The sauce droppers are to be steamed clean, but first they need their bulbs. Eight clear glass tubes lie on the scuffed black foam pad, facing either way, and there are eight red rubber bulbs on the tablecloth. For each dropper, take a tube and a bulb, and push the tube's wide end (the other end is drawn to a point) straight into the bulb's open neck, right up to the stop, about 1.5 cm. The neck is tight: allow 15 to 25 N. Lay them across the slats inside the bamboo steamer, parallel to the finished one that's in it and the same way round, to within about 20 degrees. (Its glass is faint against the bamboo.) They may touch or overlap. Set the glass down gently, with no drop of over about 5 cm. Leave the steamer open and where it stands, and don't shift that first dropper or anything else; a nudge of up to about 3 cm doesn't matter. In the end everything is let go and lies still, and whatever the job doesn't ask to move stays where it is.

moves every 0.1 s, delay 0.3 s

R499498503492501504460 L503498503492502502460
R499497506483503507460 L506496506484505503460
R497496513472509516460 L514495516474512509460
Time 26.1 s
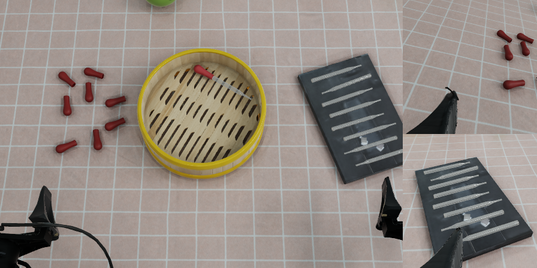C569 R577687300503542591600501496100 L427688297500541591598482508100

R496497520465514522460 L522496524466519512463
R495503525460527529465 L530501534463529519476
R494508527458536532482 L535505539462536524491
R494513527459546529495 L539510541465542525500
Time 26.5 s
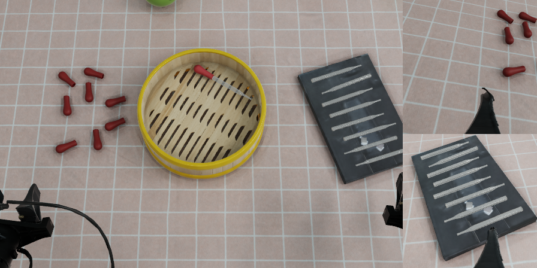C569 R577687301502557582599507492053 L429688298502555583599487507053

R495516526460550524500 L540513541468545525500
R495520522464550517500 L539518542471548523500
R495522519467547512500 L540521543473549521500
R496522512474535506500 L537525540477545516500
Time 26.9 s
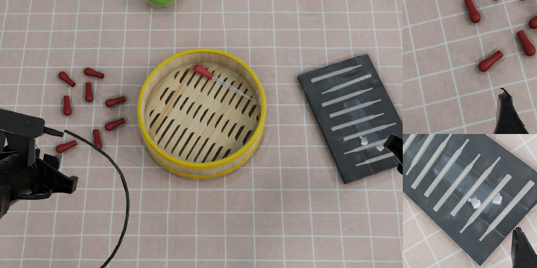C569 R576690312500592540578526442019 L440689313509589545594507466029

R497520507479526503500 L534529536479539513500
R498513501487514501500 L524530523483527509500
R498506500493506500500 L515528512487517506500
R499501499497502500500 L507517503492509504500
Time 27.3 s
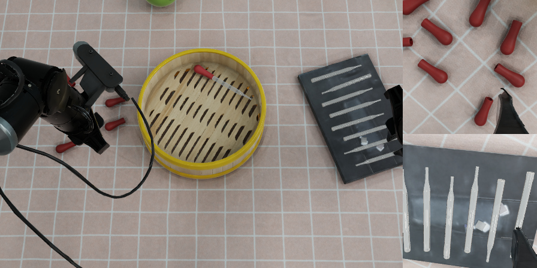C569 R575697319499600509540509409019 L451695326505599515566508425029

L503508500496505502500
L502502498498503501500
L502500498
L502500498
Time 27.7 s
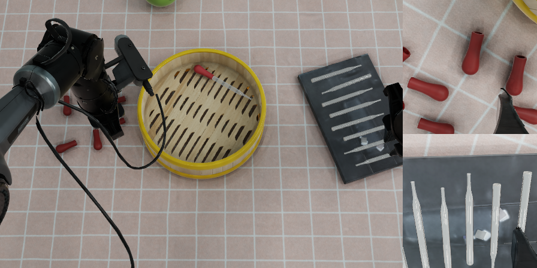C569 R575700319499600499530500405019 L457705333499600499547500412029

L502500498
L502501498
hold
hold
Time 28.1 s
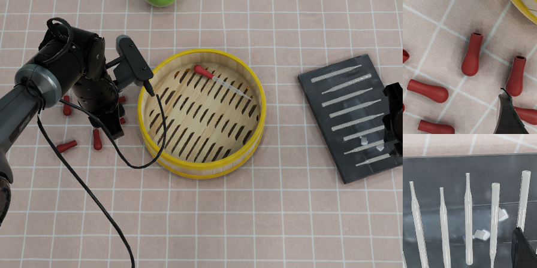C569 R575700319499600498530499404019 L457705333499600498546499411029

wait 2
R500509500 L499510500500502500500
R500518499 L498519499500504500500
R500525499 L497528498500505500500
R500529499 L496532498500504500500
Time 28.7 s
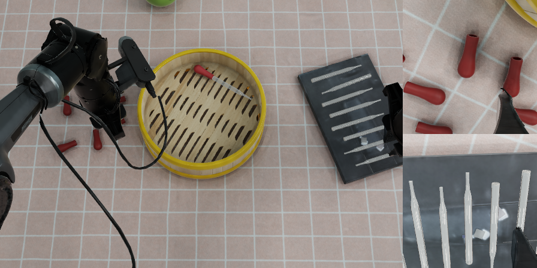C569 R575700319499600498530498404019 L457705333499600497545498410029

R500526499 L497528499
R500521499 L497523501
R500514499 L497514501
R500509499 L497510501
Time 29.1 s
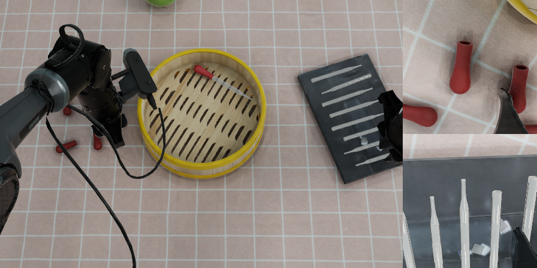C569 R575707318499600496530497405019 L457713331498600496540497408029

R500506499 L497510501
R500504499 L497510500
R500503498 L497510499
R500503498 L497510499
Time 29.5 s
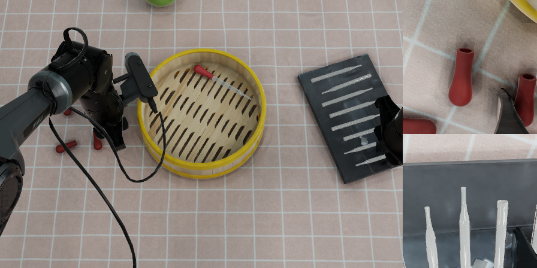C569 R575711319499600497530497405019 L457715332498600497539498408029

R500504498 L497510499
R500503498 L497510499
R500503498 L497510500
R500503499 L497510499
R500503499 L497510500
R500503499 L497510499
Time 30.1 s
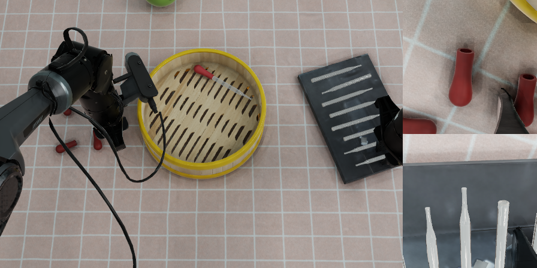C569 R575711319499600497529498404019 L457715332498600497539498408029

R500503498 L497510499
R500503498 L497510500
R500503499 L497510500
R500501498 L497505499
R500500498 L497500499
R500500498500500500482 L497500499500500500471
R500500498500500500482 L497501499500500500471
R501500497499500500494 L497501500501499500486
R500500497499500500495 L497501500501499500490
R501500497499500500495 L497501500500499500490
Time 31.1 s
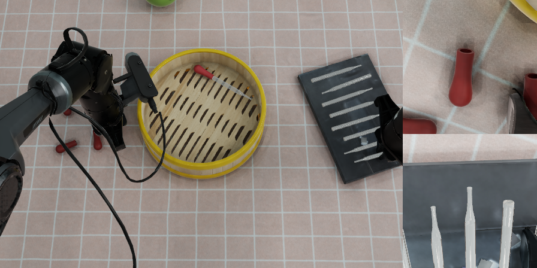C569 R575711319499600499529499404006 L457715332498600497539498408012

R501500497499500500495 L497501499500499499490
R500490497 L497491499
R500481497 L498481499
R500482498 L499483500
R500486503 L500487501
R500490507 L501492502
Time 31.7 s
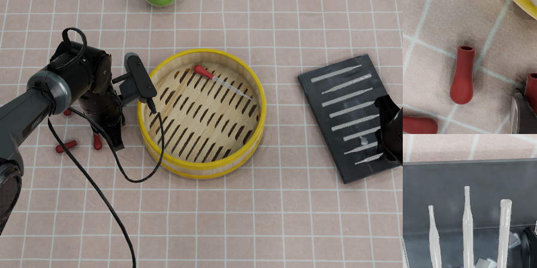C569 R575711318499600498529498404005 L456715332498600497538498408010

R500492507 L501494502
R500492507 L502494502
R500494506 L502494502
R500496504 L501495502
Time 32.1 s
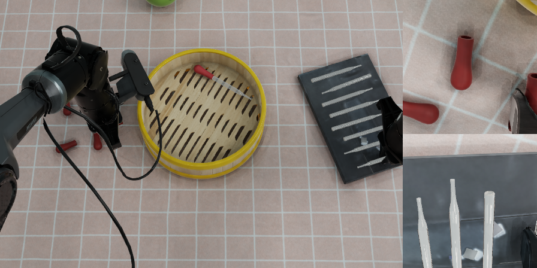C569 R575708317499600496529496405005 L456712331498600496539498408010

R500498502 L501497501
hold
hold
hold
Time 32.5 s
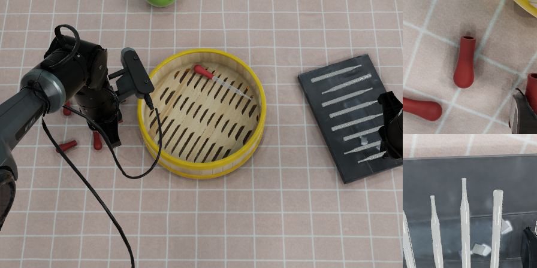C569 R575707319499600498529498404005 L456711332498600497539498408010

R499493500503500500495 L502488500503500499490
R499485500507499500495 L503477500507500498490
R495474500512496502495 L506462500510489492490
R491468499516493504495 L510455497511478486490
R483464498519485507495 L515453495508463478490
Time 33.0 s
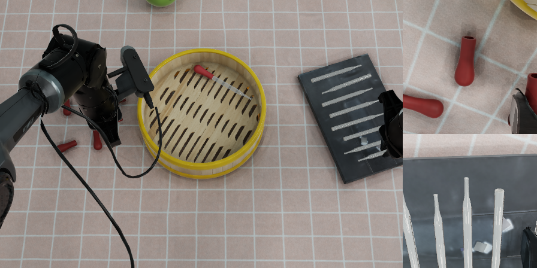C569 R575705319498600500529501404005 L456709332499600500539500408010

R477463498522479509495 L518453495506452472490
R473465499523474508495 L519456497501446467490
R472467501525472507495 L520458499498444464490
R472469503527471505495 L520461499493445462490
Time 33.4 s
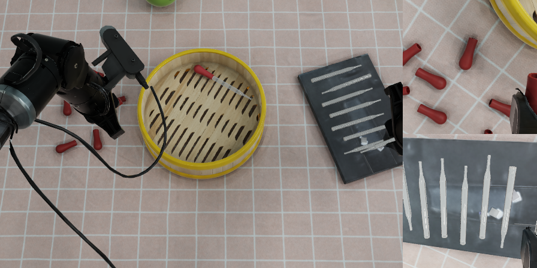C569 R572694320494598516535517408005 L459695332510599512556504417010

R472470504528470503495 L520463500489446461490
R471471505529470501495 L520464500485448460490
R471472505530471500495 L519465500483450458490
R471472505531472498495 L519465500479452457490
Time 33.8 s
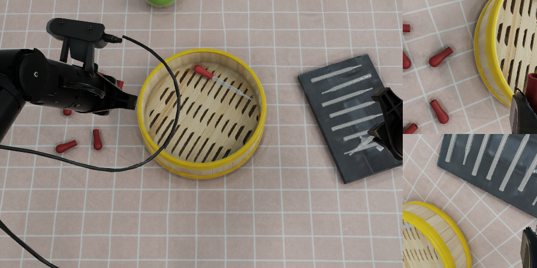C569 R562682319475590537557544431005 L466679331535590526590476464010

R471473504531473496495 L518465501477454456490
R471473504532474495495 L518465501474457455490
R470473504532474494495 L518465501472459454490
R468473504533475493495 L519464501469463453490
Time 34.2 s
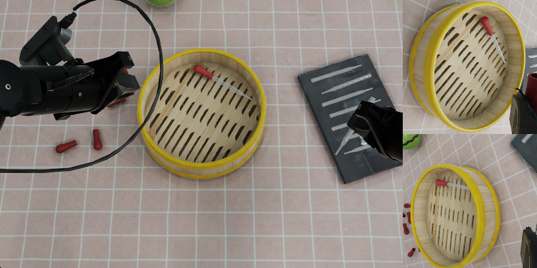C569 R552671319457574552573562472005 L473666331554575538574436521010

R467473504533477493495 L519464501467466452490
R467472503532479493495 L522463499465471451490
R466472503531480493495 L523462498463474450490
R464472504530481493495 L525459498461478451490
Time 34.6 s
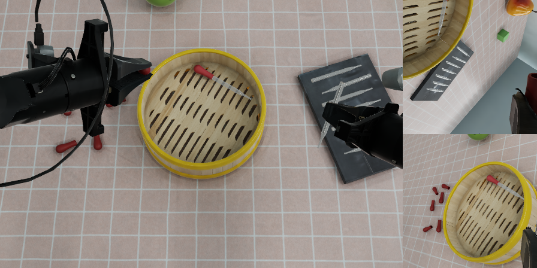C569 R540661319442556559577561519005 L479653331568556548515426565010

R463469506529482494495 L525457498460481451490
R461467507525485496495 L530450498461487452490
R459467507520487498495 L533443497464492454490
R463469508514490499495 L537443496479500467490
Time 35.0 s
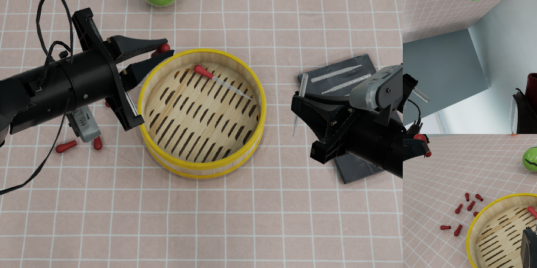C569 R526649318427535558568539562005 L488638331578532553455472584010

R467472509509492500495 L540450496493506481490
R477479510505495501495 L533477497498506492490
R486482510504498501495 L525500496497505498490
R493492509 L514511500495502500490
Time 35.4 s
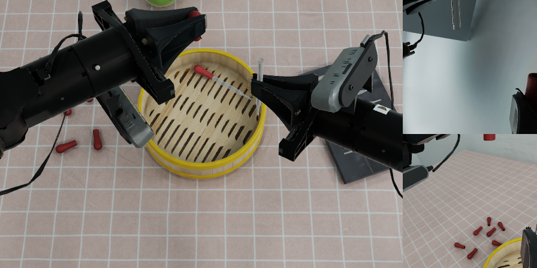C569 R512637318417524551556523580005 L499618328585510551448521583010

R497499507 L508510503496500501490
R499503506 L504507504497499500490
R499504506 L503506504
R499504506 L503507505
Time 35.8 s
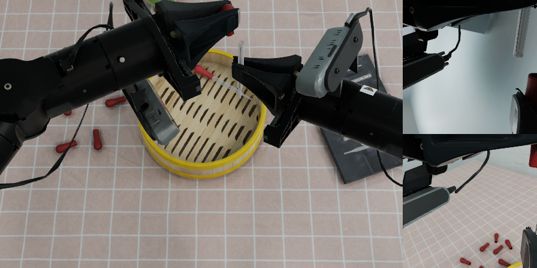C569 R507631319415520549552520583005 L506614326589507545454523586010

R499504505 L503507505
R500504504 L502506504
R500502503 L502504502
R500501502 L501502501
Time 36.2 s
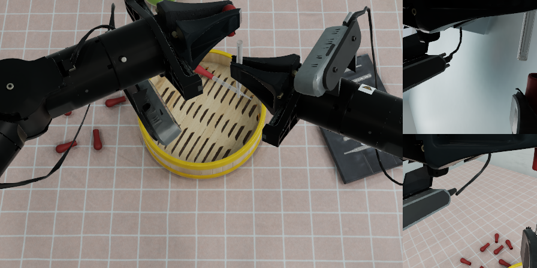C569 R507631320415520548552520583005 L506615326589507545454524586010

L501502500
hold
hold
hold
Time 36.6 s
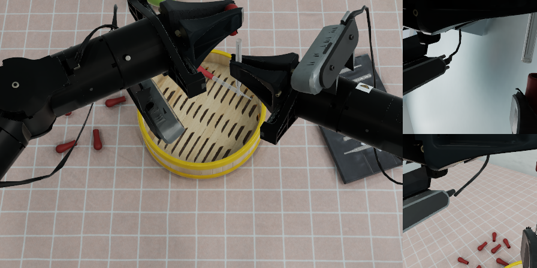C569 R507632321416521549553520582005 L507616327588508546454525585010

L503503498
L506504497
L505505497
L502506498
L501506498
L500505498
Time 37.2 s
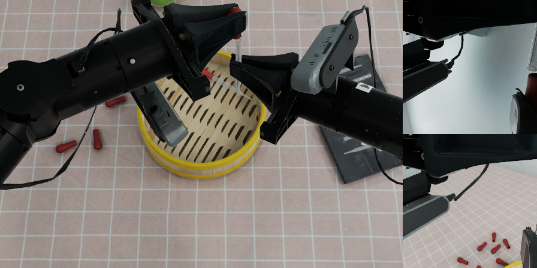C569 R507632321416521549553520582005 L508617327588508546454525585010

L500503497
L500503497
L500502497
L500502497
